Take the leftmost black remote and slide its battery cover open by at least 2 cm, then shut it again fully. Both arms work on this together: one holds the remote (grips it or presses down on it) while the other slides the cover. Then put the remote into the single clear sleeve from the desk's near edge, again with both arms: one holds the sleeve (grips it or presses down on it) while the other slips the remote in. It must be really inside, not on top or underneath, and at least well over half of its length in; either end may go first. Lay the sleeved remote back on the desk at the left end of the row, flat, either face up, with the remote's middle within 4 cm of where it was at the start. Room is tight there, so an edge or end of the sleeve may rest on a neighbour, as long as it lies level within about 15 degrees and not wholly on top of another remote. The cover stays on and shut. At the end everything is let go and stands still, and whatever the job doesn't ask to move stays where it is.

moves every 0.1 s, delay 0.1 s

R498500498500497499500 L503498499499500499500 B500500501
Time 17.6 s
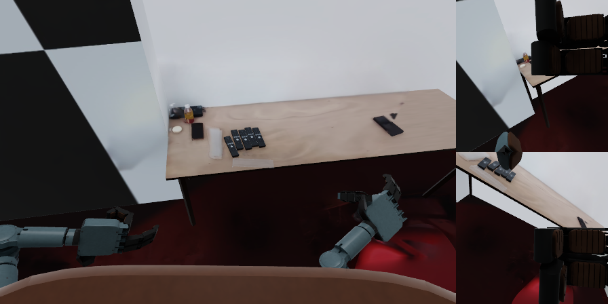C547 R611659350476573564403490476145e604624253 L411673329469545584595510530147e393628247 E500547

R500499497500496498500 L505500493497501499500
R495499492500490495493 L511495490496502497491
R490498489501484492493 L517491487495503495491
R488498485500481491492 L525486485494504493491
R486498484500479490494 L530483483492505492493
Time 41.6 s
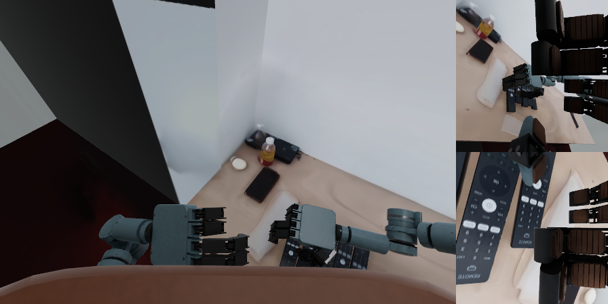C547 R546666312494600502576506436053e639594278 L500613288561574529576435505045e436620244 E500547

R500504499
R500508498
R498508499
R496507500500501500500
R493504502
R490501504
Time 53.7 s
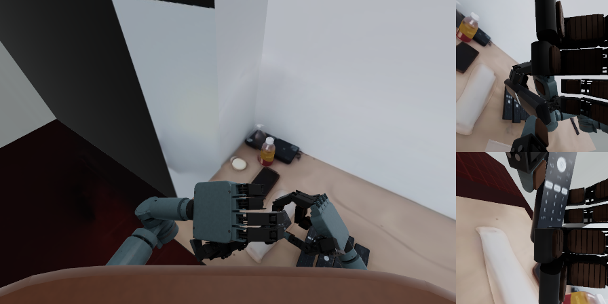C547 R534630312421561502515521403039e633613253 L518608297561573530576435504037e435617257 E500547

R512505486497506494490 L483492486497500504507
R516504477495510490490 L484504491496499507507
R520504466493513488490 L485512494494499509509
R524505459492516486490 L486515496493500510507
R526506454490517485490 L489520496492500512510
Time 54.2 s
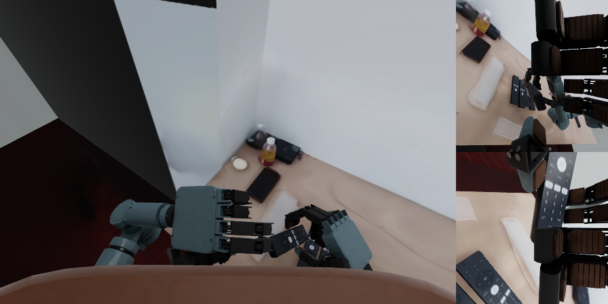C547 R543633301435575511500514401039e639612240 L509607291553582523582444508046e430621250 E500547

R527505453489518484490 L491523495492499512508
R528506450489519483490 L498530493491499514513
R529506447489520483490 L505537492489500516510
R529506446489520483490 L514546489487500518515
R528507447489521482490 L519552488486499520512
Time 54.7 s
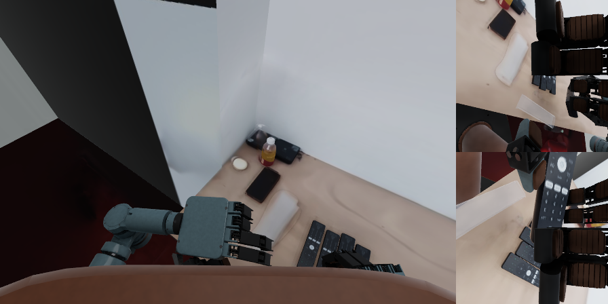C547 R560636276472595513466503406039e636609212 L508624288528596507594471518065e427623248 E500547

R528507447490521481490 L520552486487500518516
R528507447490521481490 L520551487488500517512
R529507448490521481490 L517548487492500511506
R529507448490521481490 L514543487496500505500
R529507448490521480490 L510533489497500502500
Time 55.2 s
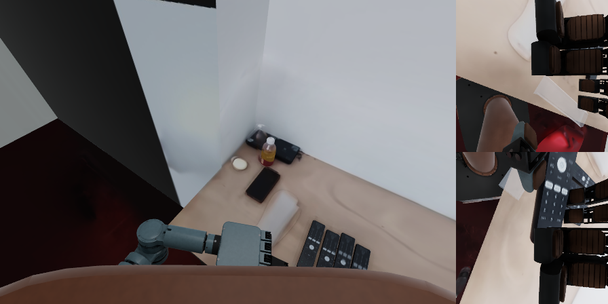C547 R576639248511599498433507426039e619605189 L518651282500599488598503521083e431621247 E500547

R529506448490521480490 L508524492
R525509454491519482490 L504513495
R522512460491517483490e468485483 L502505498
R511522477494511488490e471490489 L501502499
R502530491495505493490
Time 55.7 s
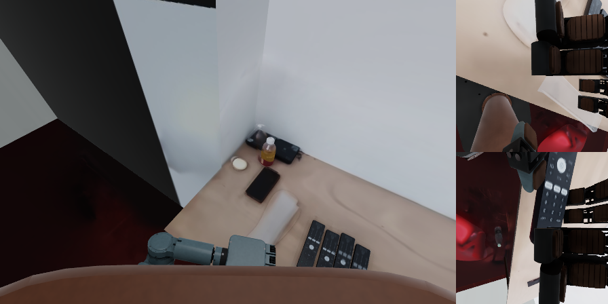C547 R590645225539588474416522451039e602599180 L521661278498599487598505520083e433620247 E500547

R499524500497502496490
R498516502
R499508501e492497497
Re496495495
hold
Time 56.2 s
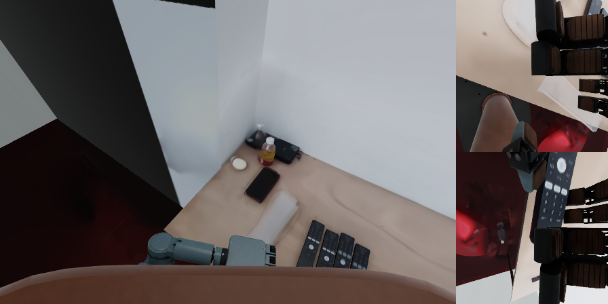C547 R590654224542586470416525452039e594600180 L521661278498599487598505520083e433620247 E500547

hold
hold
R499501501 L501505497
R498503501 L503509494
R497506502 L504512492
R496508502499500500490e491497498 L504514491
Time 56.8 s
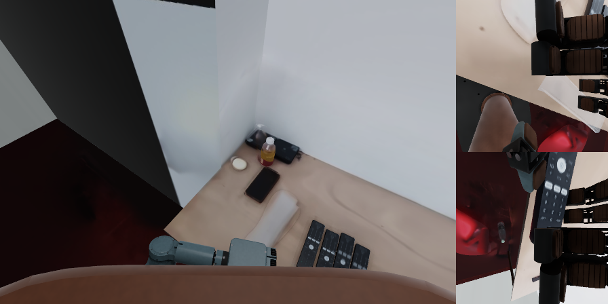C547 R589655224542585469416525452039e593599180 L522663277498599487598504520083e433620246 E500547

R496508503e490496497 L502512494
R497508501 L501509498
R497506501 L500508500
R498504501 L500507500
R499503502 L500504500499500500491
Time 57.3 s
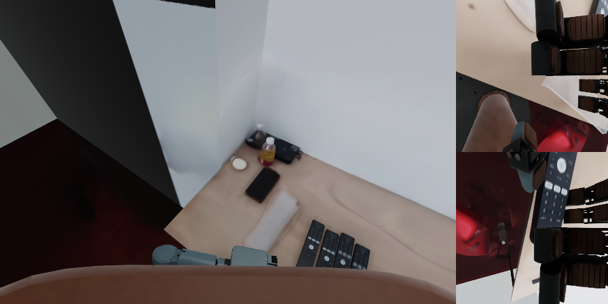C547 R587659225542585468416524452039e589599180 L523668274499599486598504521083e434620246 E500547

R499503502 L500501500499500500491
R499502501e497496497
Re498495496
hold
hold
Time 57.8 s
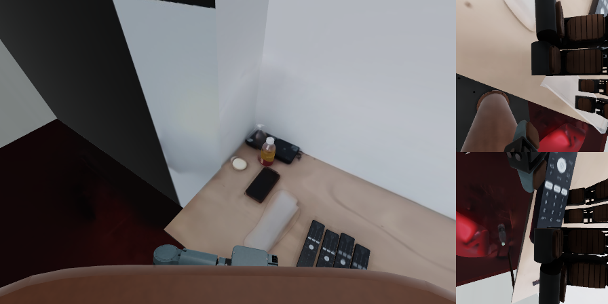C547 R587660226542585469416524452039e588599180 L523668275500599485598503521077e434620247 E500547

hold
R499501503
R498502506
R496501506
R495501506500500501490
R497505503504499505490
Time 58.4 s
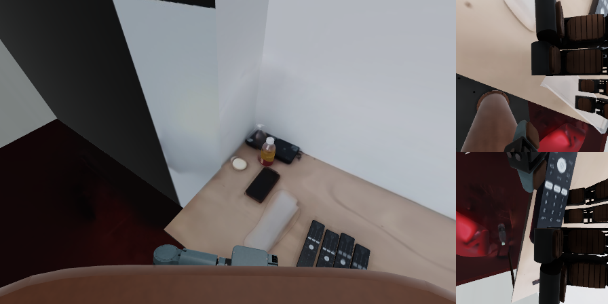C547 R586660227542585469416524452039e587600181 L523668275500599485598503521077e434620247 E500547

R500508500508500508490
R502510498509500508490e500497497
R502512499511500510490e499498498
R501513498511500510490
R501514499510500510490
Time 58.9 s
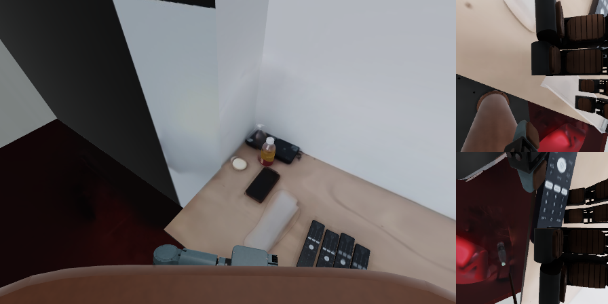C547 R585665228527595484412517456039e587600181 L523668275500599485598503521077e434620247 E500547

R498512503509500508490
R496510505508500507490
R489508511505500505490
R484505516503500503490
R482504519503500503490
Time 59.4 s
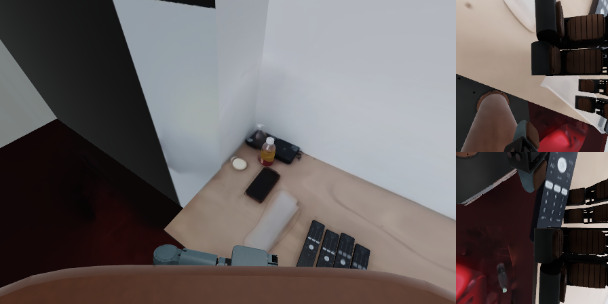C547 R582671231514599498410512458039e585603184 L523668275500599485598503521077e434620247 E500547

R482504519503500503490
R485503516502500502490
R489503512502500502490
R494502506
R498500501
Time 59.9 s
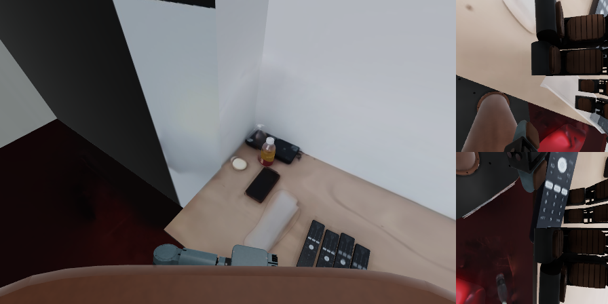C547 R575672239509600503410510458039e580606189 L523668275500599486598503521077e434620247 E500547

hold
hold
R500501500500500500525
R500501500500500500525
R500500500499500500522
hold
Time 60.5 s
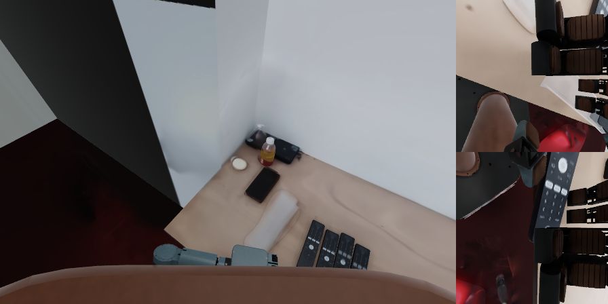C547 R575672239509600503410510458049e580606189 L523668275500599486598503521077e434620247 E500547

hold
hold
hold
R503500495501498501500
R506499490501497503500
R515500480500497503500
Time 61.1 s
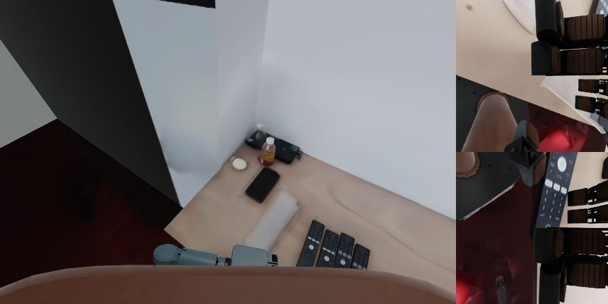C547 R575672238508600504410509457051e581606188 L523668275500599486598503521077e434620247 E500547

R523500473500498503500
R528500470
R528500471
R520501479499500499478
R513501488499500499478
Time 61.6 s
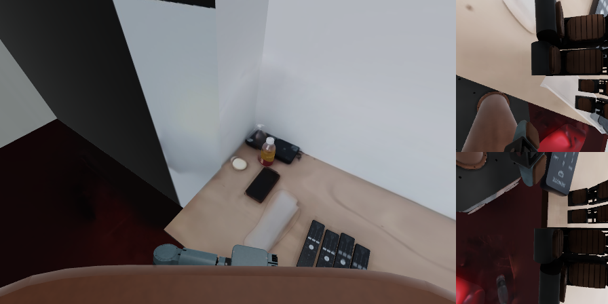C547 R586672225503600504411505455043e589601181 L523668275500599486598503521077e434620247 E500547

R503501499500500499489
R495501507500500499495
R488500514500499500495
R484500519
R481500523e489503504
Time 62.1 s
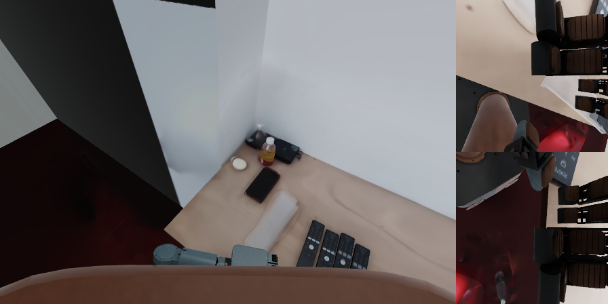C547 R586672227506600503411507454021e589601181 L523668275500599486598503521077e434620247 E500547

R479500524e487504505
R479500523500500501500
R478500525
R483499520
R488499514501499500500
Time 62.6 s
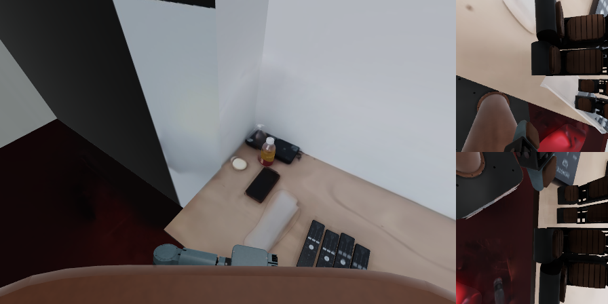C547 R575672239505600504412506454020e584604185 L523668275500599486598503521077e434620247 E500547

R494500507
R498500502
R500500500
hold
R501498500500499501500
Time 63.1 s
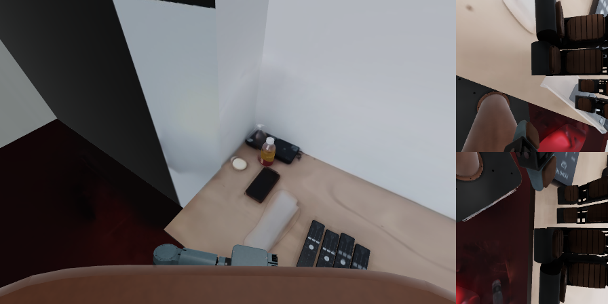C547 R573672242505600504412507453020e583605186 L523668275500599486598503521077e434620247 E500547

R501495499499498501500
R502488497498496501511
R501482497498495502511
R492486506499496501522
R482492515499498501518
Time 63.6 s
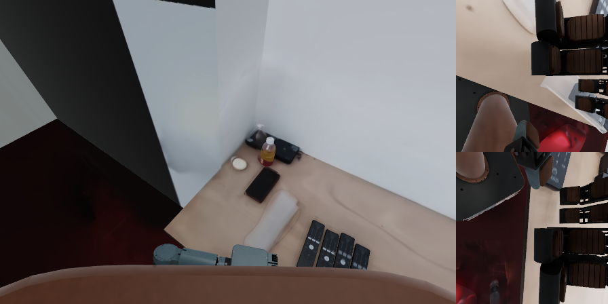C547 R573667242503600502415504448033e588602183 L523668275500599486598503521077e434620247 E500547

R472496524500499501530
R467499529501500501524
R470501528501500501513
R474503525
R484510516
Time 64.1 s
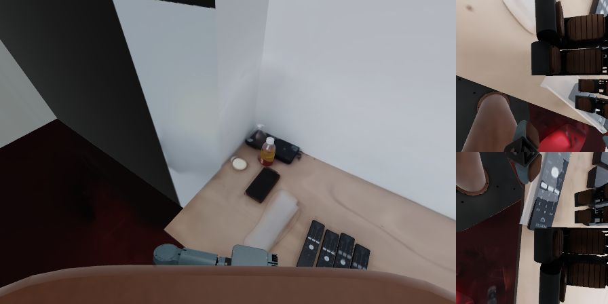C547 R559665254502600503416503446068e580606188 L523668275500599486598503521077e434620247 E500547

R492515509
R499513505499500499496
R501508504
R501504502
Re502504505
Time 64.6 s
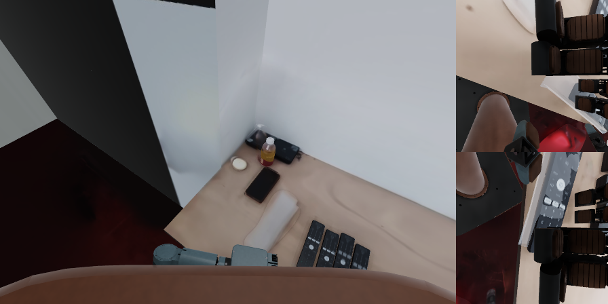C547 R556671258502600502416503446067e575609194 L523668275500599486598503521077e434620247 E500547

Re502503504
hold
hold
hold
hold
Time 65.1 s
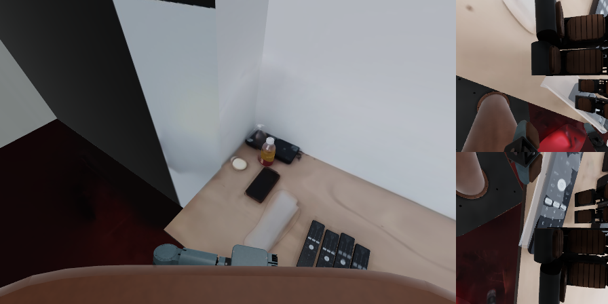C547 R556671258502600502416502446067e576610195 L523668275500599486598503521077e434620247 E500547

hold
R500500500500500500460 L500494500
R500500500500500500460 L500488500
R500500500500500500461 L497477503
R500500500500500500461 L495466506
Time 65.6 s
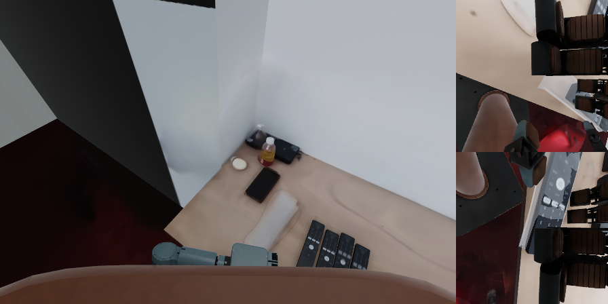C547 R556671258502600502416502446050e576610195 L523665276499599485598504521076e433620246 E500547

R500500500500500500461 L482468519
L470472531
L469477534
L472481530
L481488521
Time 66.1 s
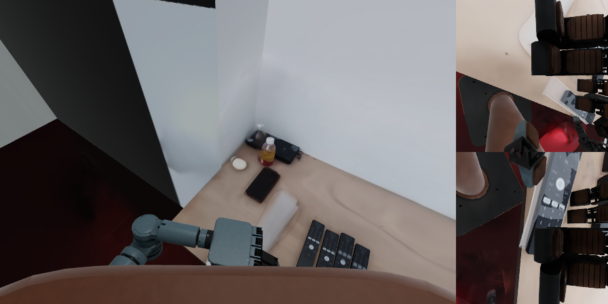C547 R556671258502600502416502446050e576610195 L511650286499599485598505520076e428621251 E500547

Re502504504 L488493513
Re502504504 L494497506
hold
hold
hold
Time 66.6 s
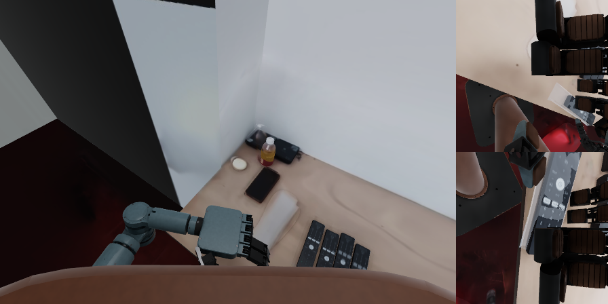C547 R556671258502600502416503446050e576610196 L507647291498599485598505521076e426621255 E500547

hold
hold
hold
hold
R500495500
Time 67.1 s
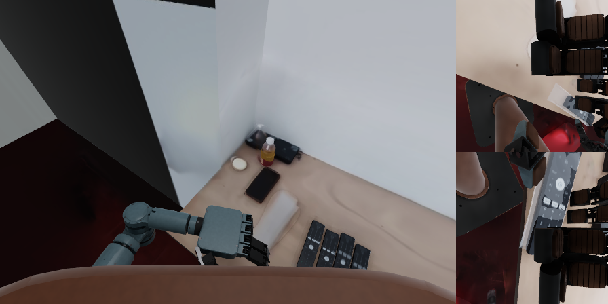C547 R556671258502600501416502446050e577610195 L507647291498599485598505521076e426621255 E500547

R500489500499500498490
R500480502497499496490
R499472503496498496490
R498477508497491497490
R497485513498484498490
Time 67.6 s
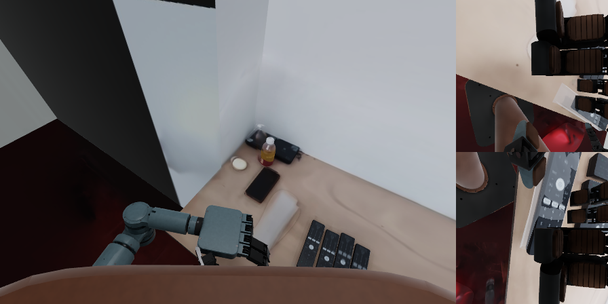C547 R556662260508600497418505443050e581609193 L507647291498599485598505521076e426621255 E500547

R498492517500479499490
R497496520501476500490
R499498522500475500490
R499498523500474500490
R498498523501474500490e558506524
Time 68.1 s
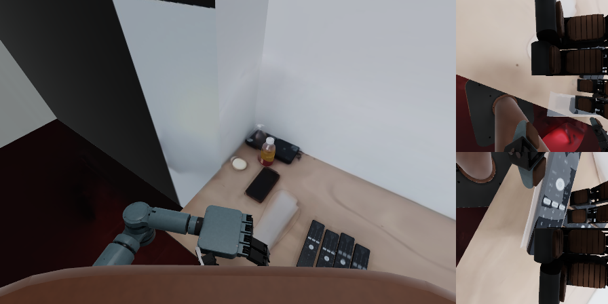C547 R554659270510600500449505414050e605611193 L507647291498599485598505521076e426621255 E500547

R498499523501474500490e556504531
R498499525501474499490
R499498527501474499490
R498498529501474500490
R498499531501474499490
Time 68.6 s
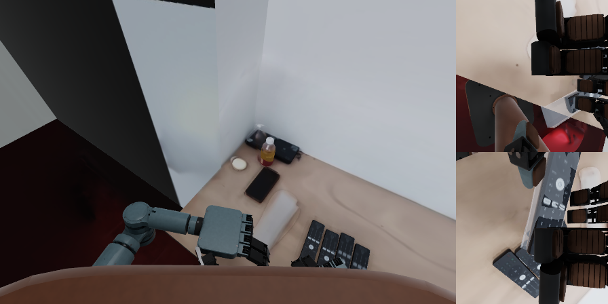C547 R551659282508600505497505400050e632611210 L507647291498599485598505521076e426621255 E500547

R498499533501475498490
R498499534502476498490
R498499532502480499490
R499499531502484498490
R498499528502485498490
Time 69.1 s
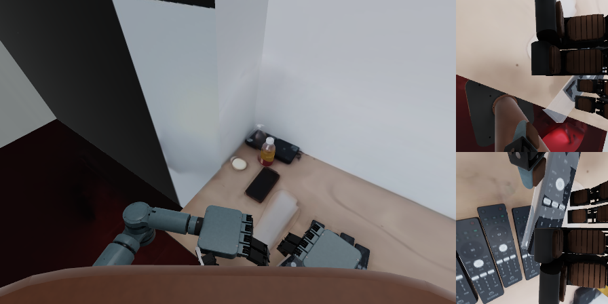C547 R548658297504600507539505408050e648605239 L507647291498599485598505521076e426621255 E500547

R497499527502486499490
R498500527502486499490
R498501526502486499490
R498506524500488501490
R498512521497490503490
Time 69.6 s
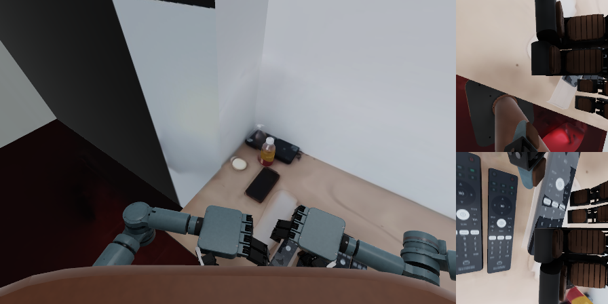C547 R546660309502600507562504422050e648596263 L507647291498599485598505521076e426621255 E500547

R499514512497495503490
R500513505497499503490
R501508500497500502490
R500503500
hold
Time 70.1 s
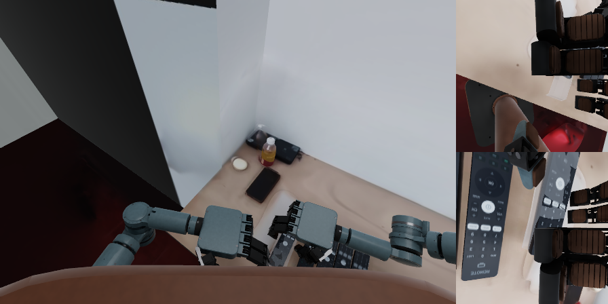C547 R546665314497600502567503426050e643595272 L507647291498599485598505521076e426621255 E500547

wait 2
R499503499500502500490
R498506498501504500490
R498509497500503500490
R499510498
R500509500
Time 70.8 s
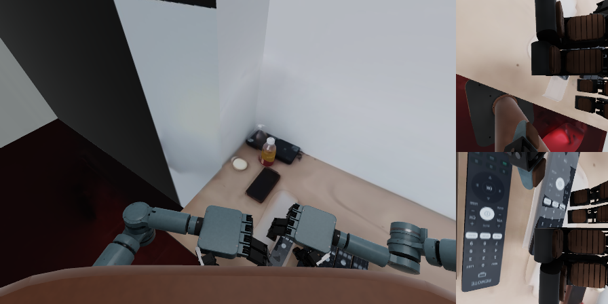C547 R545668313497600503564504423049e642598270 L507647291498599485598505521076e426621255 E500547

R500509499
R499505499
hold
hold
hold
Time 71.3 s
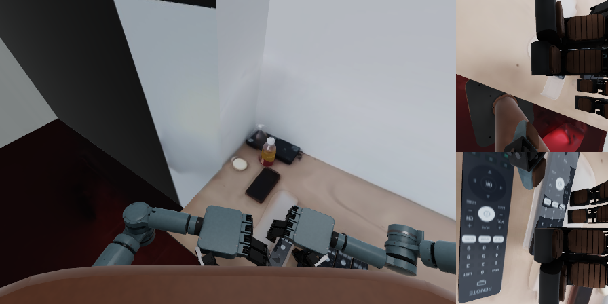C547 R545670313497600502564504423049e641599270 L507647291498599485598505521076e426621255 E500547

hold
R500500500500501500528
R500500500500501500528
R500500500500500500524
hold
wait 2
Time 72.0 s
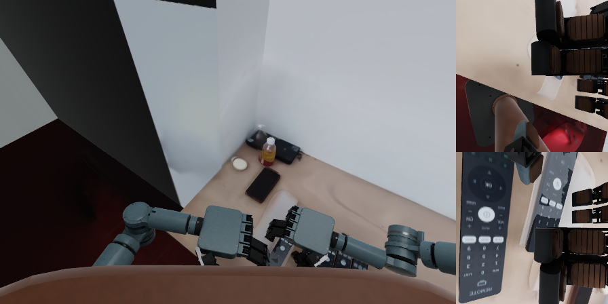C547 R545670313497600503564504423062e641599270 L507647291498599485598505521076e426621255 E500547

hold
R500496500
R500490500
R501480500
R502471501
R512466500
R522465498
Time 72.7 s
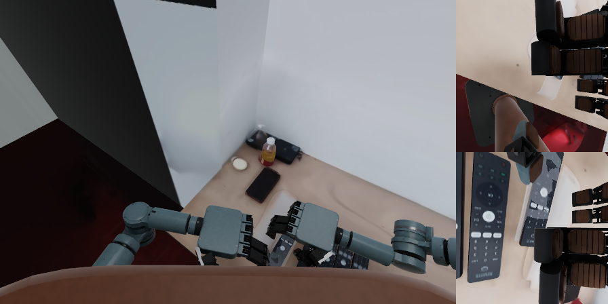C547 R546661312497600502564504423062e646594269 L507647291498599485598505521076e426621255 E500547

R526470498
R527474499
R519483500
R512490500
R505495499
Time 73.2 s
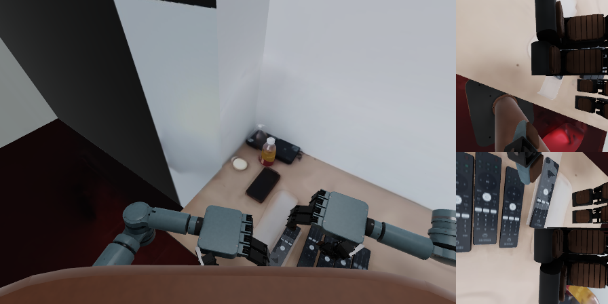C547 R557647311497600503563504423062e656583264 L507647291498599485598505521076e426621255 E500547

R502499501
hold
hold
hold
hold
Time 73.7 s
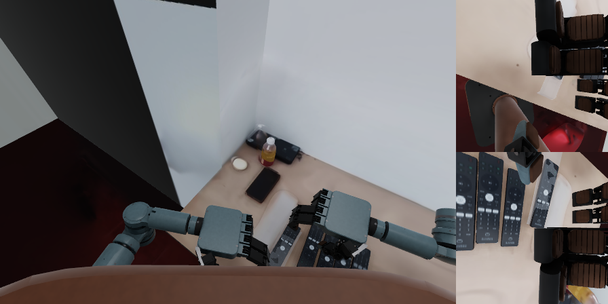C547 R558647311497600503563504423062e657582263 L507647291498599485598505521076e426621255 E500547

hold
hold
hold
hold
hold
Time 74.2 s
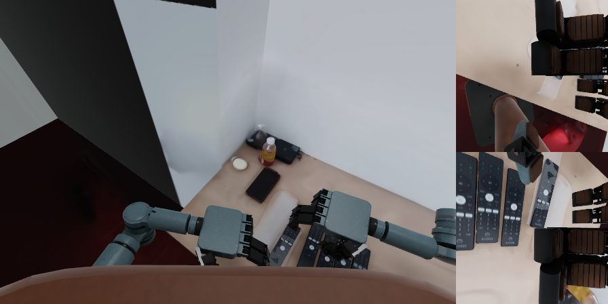C547 R558647311497600503563504423062e657582263 L507647291498599485598505521076e426621255 E500547

hold
hold
hold
hold
hold
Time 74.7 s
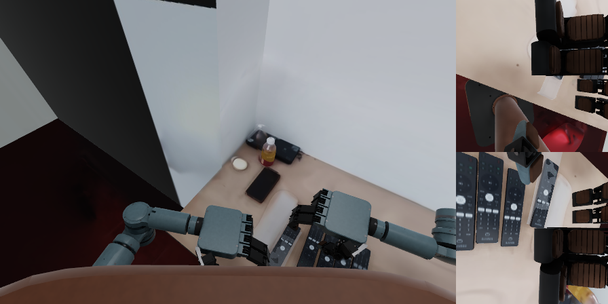C547 R558647311497600503563504423062e657582263 L507647291498599485598505521076e426621255 E500547

done
